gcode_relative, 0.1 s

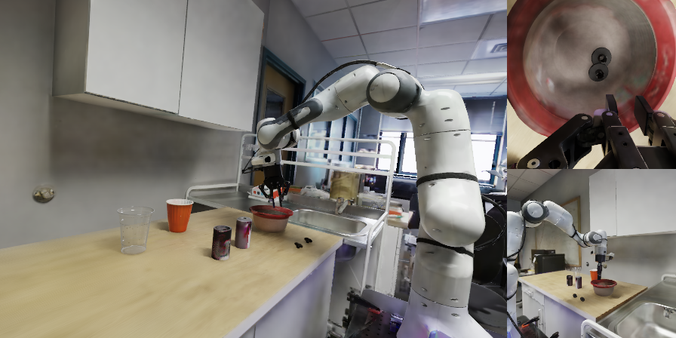R 535 -160 269, -22 -9 -97, -79 -56 23, 25. Camera 85 741 464, 54 -84 -6, -83 -54 9

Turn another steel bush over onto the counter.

G91 G1 X-0.7 Y-1.4 Z-13.5 A1.0 B0.1 C0.2 S25.6
